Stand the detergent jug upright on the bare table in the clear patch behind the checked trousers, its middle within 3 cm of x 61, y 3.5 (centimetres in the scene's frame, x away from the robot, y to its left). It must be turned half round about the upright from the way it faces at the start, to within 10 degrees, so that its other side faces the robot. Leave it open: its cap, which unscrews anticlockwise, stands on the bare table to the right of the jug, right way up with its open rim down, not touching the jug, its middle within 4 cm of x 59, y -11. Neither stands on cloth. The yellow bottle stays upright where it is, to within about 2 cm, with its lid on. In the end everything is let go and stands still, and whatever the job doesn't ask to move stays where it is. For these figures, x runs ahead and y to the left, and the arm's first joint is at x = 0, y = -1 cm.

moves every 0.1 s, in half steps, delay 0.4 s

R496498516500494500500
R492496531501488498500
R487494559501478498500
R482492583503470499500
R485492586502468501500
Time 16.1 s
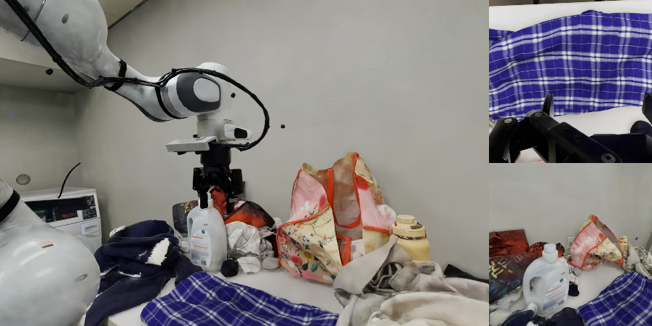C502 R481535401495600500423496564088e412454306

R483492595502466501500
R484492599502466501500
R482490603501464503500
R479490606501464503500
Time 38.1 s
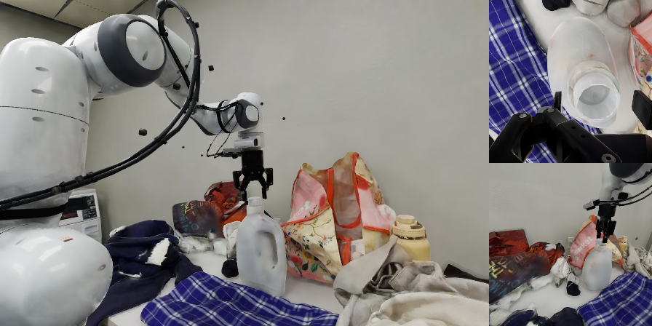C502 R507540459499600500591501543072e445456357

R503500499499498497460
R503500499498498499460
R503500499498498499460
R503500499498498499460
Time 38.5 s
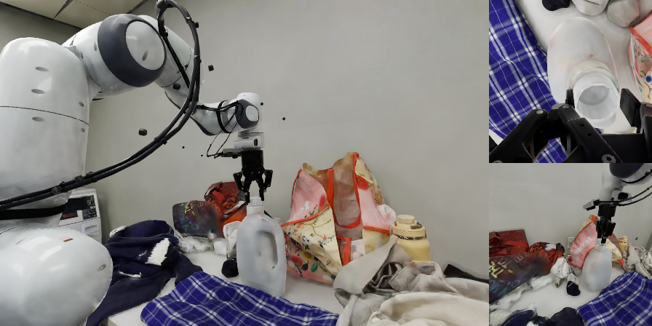C502 R507540459499600500590501543048e445456357

hold
hold
hold
hold
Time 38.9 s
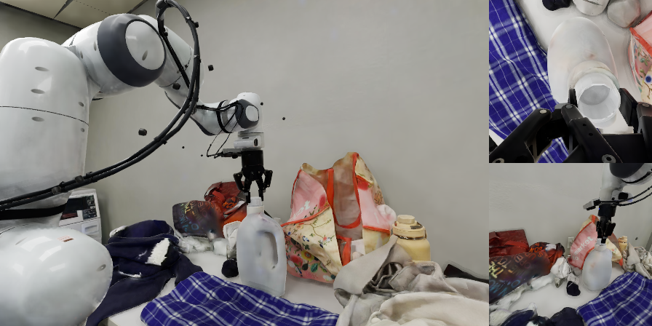C502 R507540459499600500590501543046e445456356

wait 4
R499516497
R498530495
R498530495
R497542492
R495552491
R494560489
R494566489
R492570488
R493576486
R493582486
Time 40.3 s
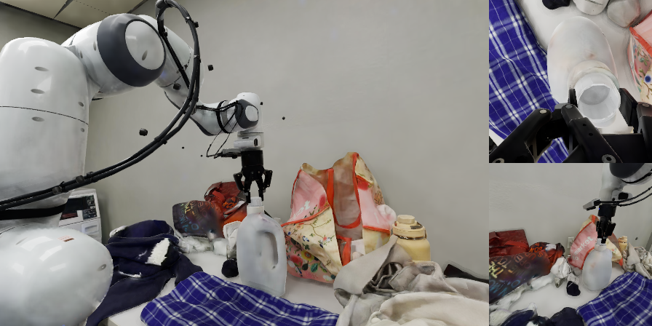C502 R507540458500600500590500544046e445456356

R491588485
R491590484
R491590484495496502490
R491590484495490502490
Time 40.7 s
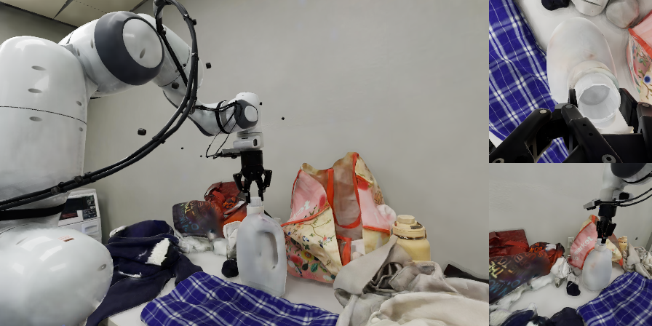C502 R507540458501600501590499544046e444456356

R491590484495478502490
R491590484495466502490
R491590484492458503490
R490588483492454503490
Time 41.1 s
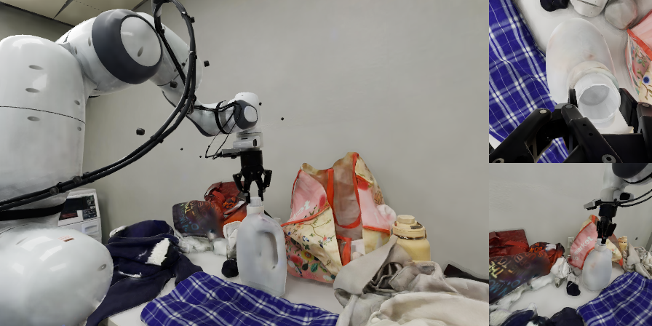C502 R507540458501600502590498544046e444455355

R490588483492450503490
R490588483492446503490
R490588483492444503490
R490588483492444503490
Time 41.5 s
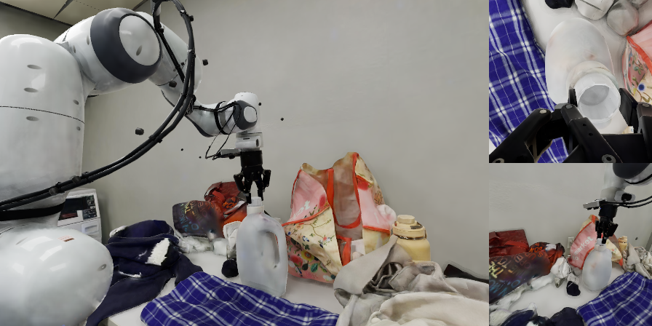C502 R507540459502600503582497557046e444455354

R490588483492460503490
R490588481491476505490
R490588481491490505490
R490588481491494505490
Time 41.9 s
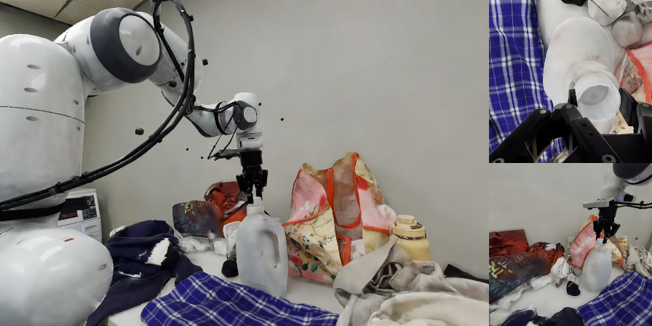C502 R507540459502600503564496577046e444455354

R490588483491498505490
R490588483491498505490
R490588483491498505490
R490588483491498505490
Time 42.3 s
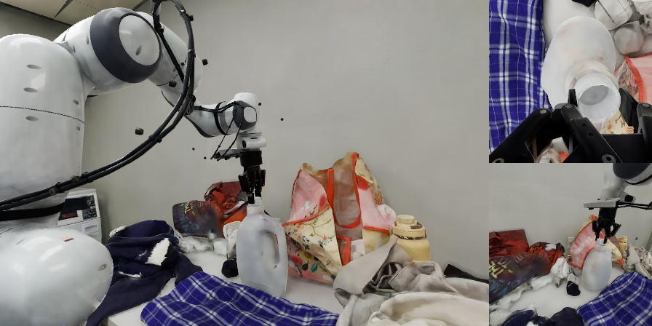C502 R507540459502600503554496584046e444455354

R490588483491466505490
R490588483491434505490
R490588483492404503490
R490588483492386503490
R500500500500500500490
R500500500500500500490
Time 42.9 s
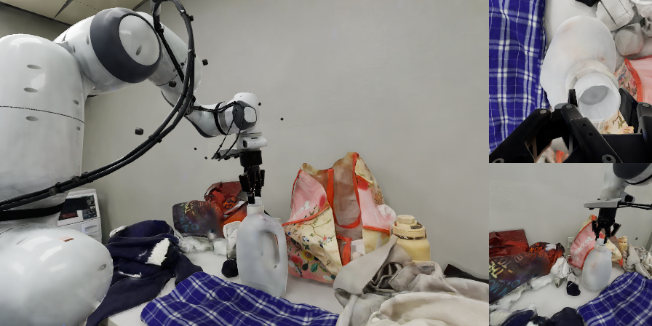C502 R507540459503600503546496589046e444455354

R500500500500508500490
R500500500500506500490
R500500500500506500490
R497516497500494500490
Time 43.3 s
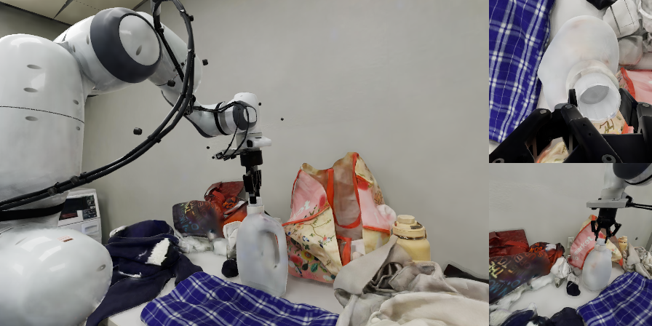C502 R507540459503600503531496595046e444455354

R495530496498482499490
R494536493498466499490
R494542493497456501490
R494542493497436501490
R494542493496422500490
R496528494496424500490
R499514497495432502490
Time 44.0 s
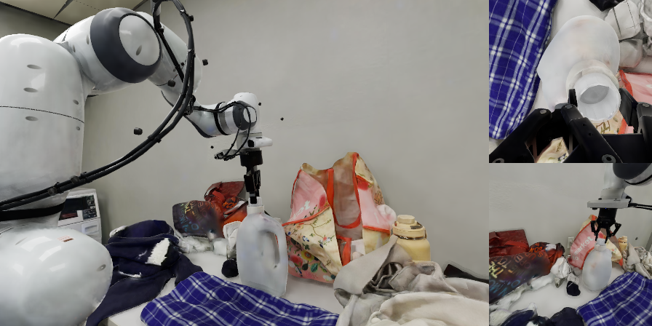C502 R507540459503600503523496597046e444455354

R501504498495440502490
R500492500495446502490
R502478501496454505490
R502466501496462505490
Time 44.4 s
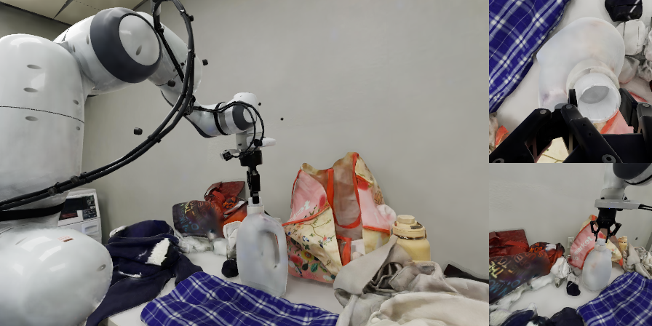C502 R507540459503600503488498599046e444455354

R501454503496468505490
R501450503496472505490
R500462504496438505490
R500478504496404505490
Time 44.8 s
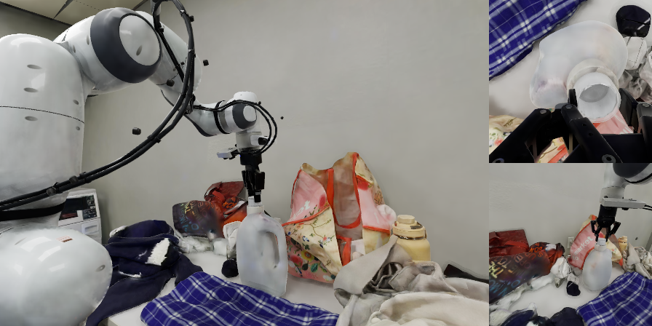C502 R507538458503600502463499593046e444455354

R501492507499420504490
R501500509499450504490
R499502513500476504490
R497502512500488504490
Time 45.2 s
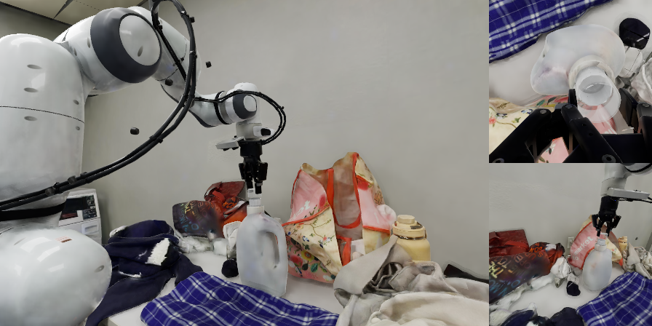C502 R507532458502600500443501582046e444455354

R497502512500492504490
R497502512
R497500512
R498500510
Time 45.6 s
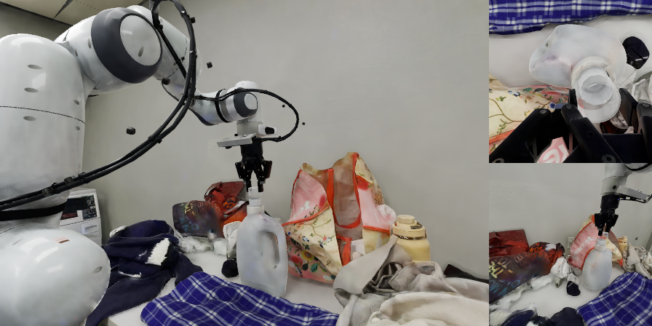C502 R507531457502600500424501564046e444455354

R497500507
R497500503
R496500500
R496500500
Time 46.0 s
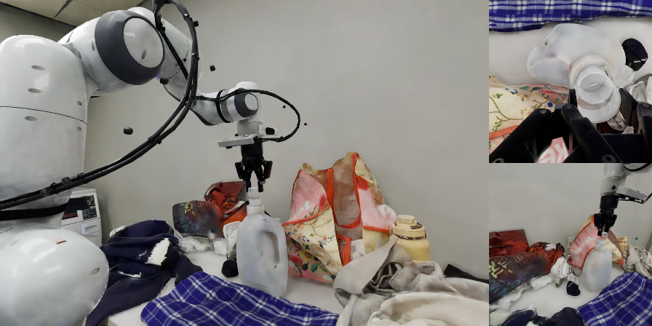C502 R507531458501600500422501562046e445456355

hold
hold
hold
hold
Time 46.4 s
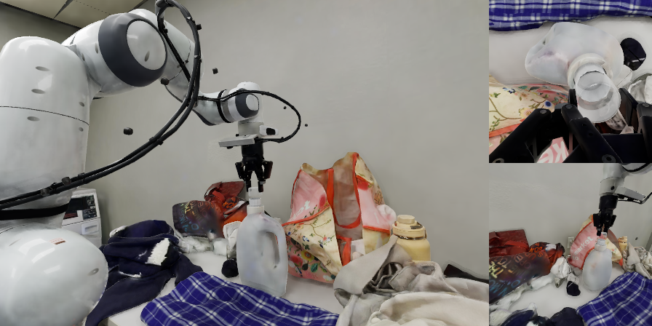C502 R507531459500600500422500562046e446456356

R510500487501498498490
R523500475503496497490
R544500455503490497490
R560500436504486495490
R560500431504486495490
R561502428506486496490
R559504429509484495490
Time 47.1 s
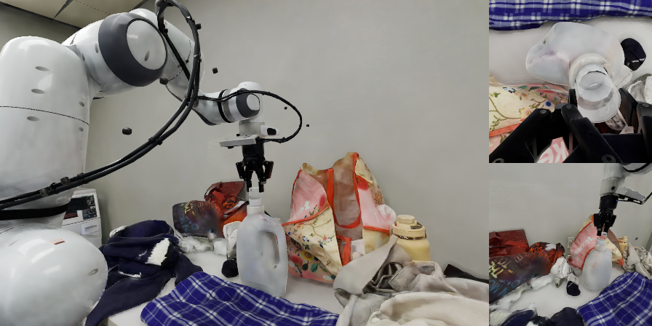C502 R509531458499600500421500561046e446456355

R560508427509484495490
R541506446507488494490
R539516447507488494490
R541526447509486495490
